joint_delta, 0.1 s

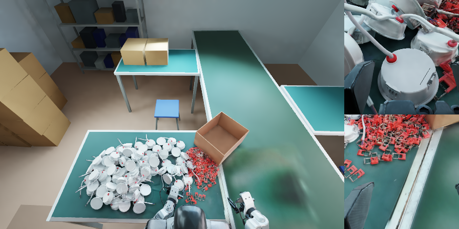R joints 15 -38 -64 -50 9 79 84, 170 -271 158, 72 31 -62, 38 -92 -1, 80. L joints 6 27 -35 -37 -21 29 25, 245 41 39, 86 -34 -37, -36 -93 3, 76. Camera -41 54 1085, 65 4 -76, 4 -100 -1

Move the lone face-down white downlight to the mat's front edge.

L489473475553536467516499
